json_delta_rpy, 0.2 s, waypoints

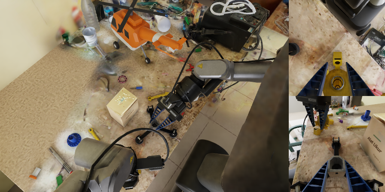R 258 -11 48, 22 84 -50, 97 -25 0, 34. L 230 178 43, -15 -13 -98, -68 73 0, 40. Camera 156 215 733, 27 -40 -88, -82 -57 0

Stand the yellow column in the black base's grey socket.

{"right": {"position": {"x": 0.1, "y": -0.3, "z": -5.2}, "grip": 0.00}, "left": {"position": {"x": -3.9, "y": -2.2, "z": -14.0}, "rotation": {"roll": 0.1, "pitch": 0.3, "yaw": 0.2}, "grip": 0.38}}
